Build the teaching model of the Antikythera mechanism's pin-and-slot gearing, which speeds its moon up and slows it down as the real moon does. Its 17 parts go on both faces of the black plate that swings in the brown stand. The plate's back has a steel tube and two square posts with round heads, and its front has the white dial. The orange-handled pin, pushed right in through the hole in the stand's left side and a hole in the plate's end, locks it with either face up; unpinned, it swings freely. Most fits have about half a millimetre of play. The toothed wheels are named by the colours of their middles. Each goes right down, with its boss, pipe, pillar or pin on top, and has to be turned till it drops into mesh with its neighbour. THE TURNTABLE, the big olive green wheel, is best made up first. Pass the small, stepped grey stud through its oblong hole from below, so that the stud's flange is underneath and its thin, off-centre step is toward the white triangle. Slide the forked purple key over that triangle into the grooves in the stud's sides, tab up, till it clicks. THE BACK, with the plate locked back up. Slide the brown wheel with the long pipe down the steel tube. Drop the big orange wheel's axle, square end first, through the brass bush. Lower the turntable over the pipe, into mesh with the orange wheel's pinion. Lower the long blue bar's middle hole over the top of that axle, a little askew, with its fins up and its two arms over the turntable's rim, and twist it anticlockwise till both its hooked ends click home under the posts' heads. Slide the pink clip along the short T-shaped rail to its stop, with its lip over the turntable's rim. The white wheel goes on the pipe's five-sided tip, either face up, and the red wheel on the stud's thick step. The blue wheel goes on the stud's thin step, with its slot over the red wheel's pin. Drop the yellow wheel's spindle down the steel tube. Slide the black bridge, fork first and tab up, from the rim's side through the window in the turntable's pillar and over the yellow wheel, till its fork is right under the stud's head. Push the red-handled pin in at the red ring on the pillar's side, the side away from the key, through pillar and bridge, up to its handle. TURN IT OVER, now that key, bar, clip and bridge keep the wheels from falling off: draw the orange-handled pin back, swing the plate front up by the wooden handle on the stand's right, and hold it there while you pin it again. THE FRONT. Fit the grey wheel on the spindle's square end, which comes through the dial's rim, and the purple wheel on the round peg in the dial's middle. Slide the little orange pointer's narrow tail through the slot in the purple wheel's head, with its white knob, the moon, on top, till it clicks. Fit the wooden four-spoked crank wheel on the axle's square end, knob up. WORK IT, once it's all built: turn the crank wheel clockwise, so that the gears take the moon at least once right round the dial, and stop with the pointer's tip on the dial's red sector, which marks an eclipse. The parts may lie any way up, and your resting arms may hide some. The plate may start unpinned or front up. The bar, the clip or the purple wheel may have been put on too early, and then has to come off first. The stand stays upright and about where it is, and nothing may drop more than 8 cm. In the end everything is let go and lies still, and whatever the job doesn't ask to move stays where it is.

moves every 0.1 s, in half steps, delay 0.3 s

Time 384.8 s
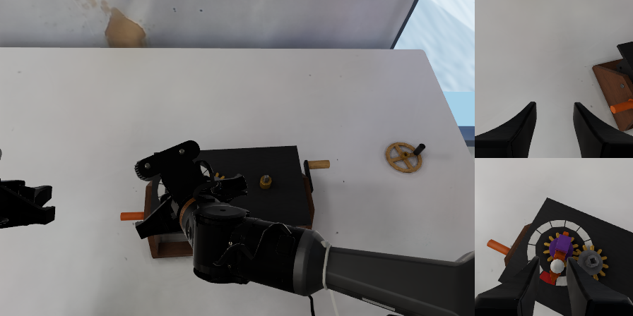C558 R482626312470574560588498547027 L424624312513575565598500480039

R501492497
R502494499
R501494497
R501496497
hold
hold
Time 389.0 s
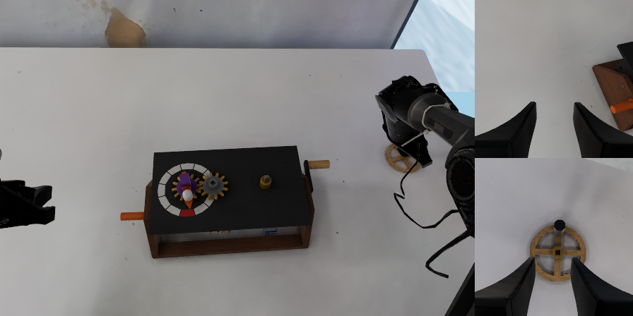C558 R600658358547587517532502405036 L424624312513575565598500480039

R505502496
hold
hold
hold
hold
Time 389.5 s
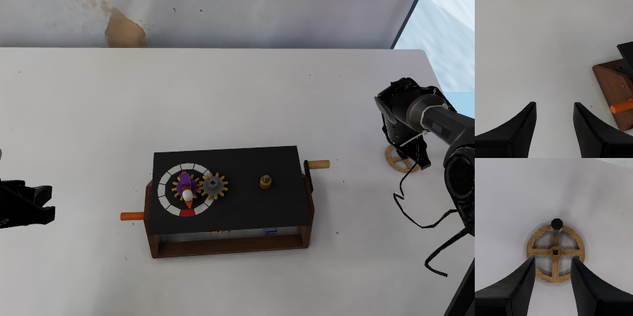C558 R600660358547587516531501405036 L424624312513575565598500480039

R506520499
R513538500
R514548502
R511548508
R503534512
R499520512
R497510508
R497506508
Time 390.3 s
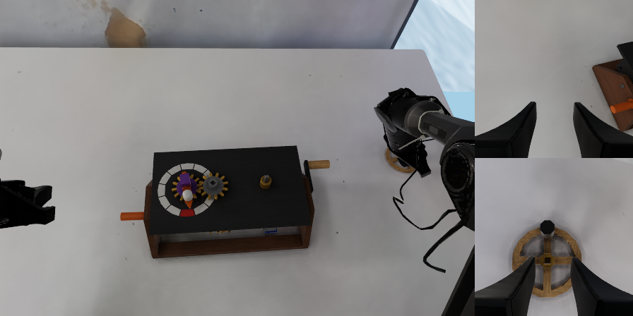C558 R603667357548587514530499404036 L424624312513575565598500480039

R495506509
R495504509
R495504509504498503471
R496502506503498501471
R497502504501498502484
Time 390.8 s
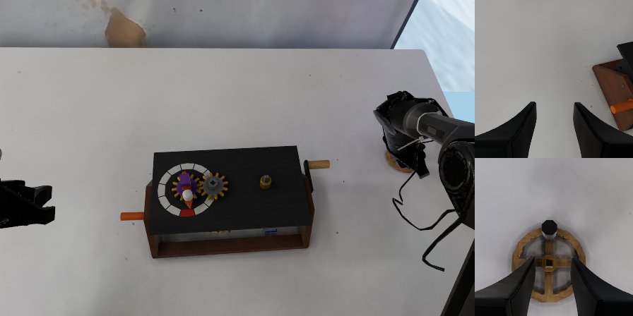C558 R604668357548587514530499405036 L424624312513575565598500480039

R498502501500500500493
R498502501500500500493
R500500500500500500493
R498484501
R500466500
R500450500
R500436500
R500446500
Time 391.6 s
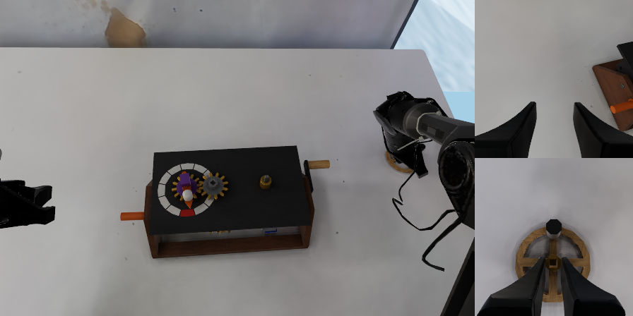C558 R603668358547587515531500405015 L424624312513575565598500480039

R500462500
R499476498
R499480498
R500480500
R500480500
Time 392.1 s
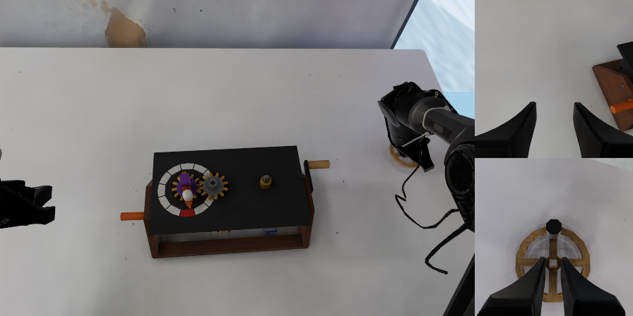C558 R603662358547587515531500405015 L424624312513575565598500480039

R500484500
R500490500
hold
hold
hold
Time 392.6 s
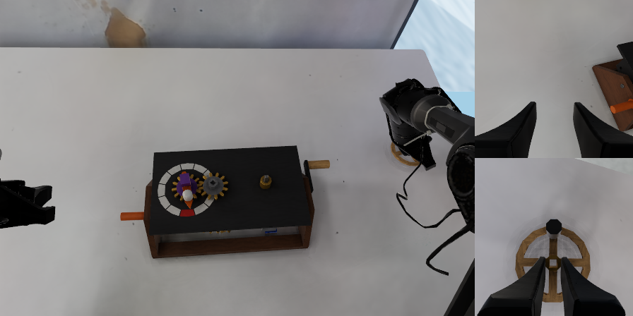C558 R603660358547587515531500405015 L424624312513575565598500480039

hold
R456476501503484501490
R410452503503470501490
R376438495504458500490
R363440486502452499490
R367444472500452500490
R373448465499454498490
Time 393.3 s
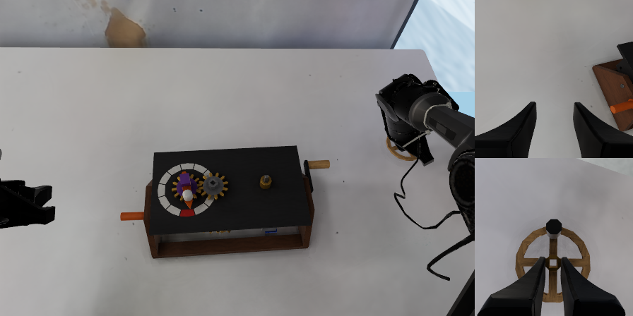C558 R593652359545586524542504409015 L424624312513575565598500480039

R376450453499452498490
R377454446499452498490
R379458436499450498490
R381460431498448496490
R386464419496446497490
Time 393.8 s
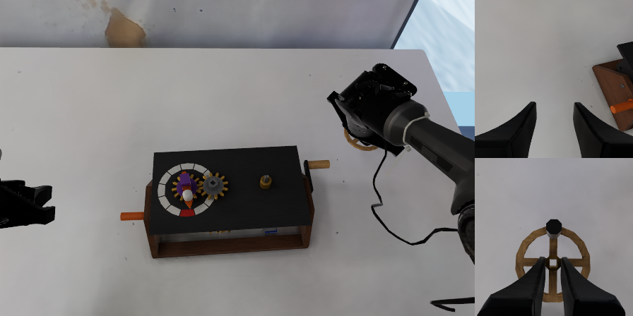C558 R565639353533585540571506429015 L424624312513575565598500480039

R390468413496444495490
R396474403496444495490
R402478396496442495490
R411484387495440494490
R416488380494438492490
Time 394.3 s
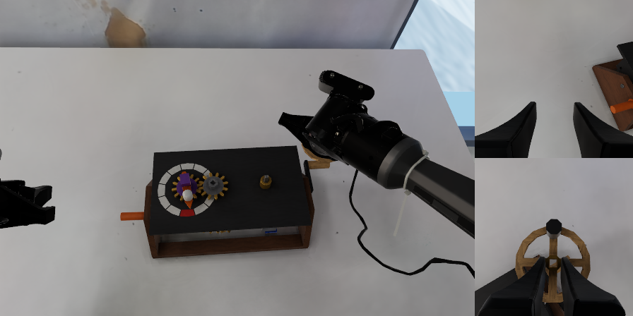C558 R540629337516585550592505461015 L424624312513575565598500480039

R430492385496440491490
R442496392496444491490
R464516424497462493490
R482534453497476495490
R492540475498488496490
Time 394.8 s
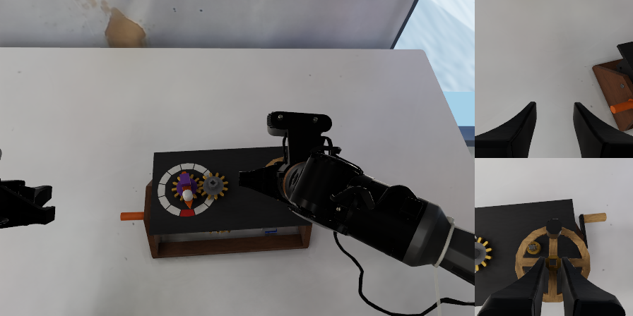C558 R522624314497586552600502504015 L424624312513575565598500480039

R493532486500492500490
R489518496501494502490
R491510500
R492506502
R492506502
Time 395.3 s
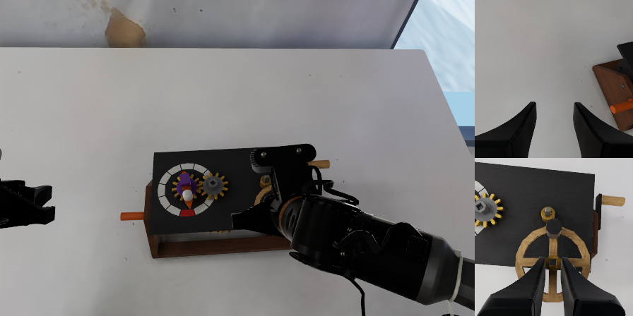C558 R521629307495587549599498514015 L424624312513575565598500480039

R492506502
R492506502
R495506503
R497504504
hold
hold
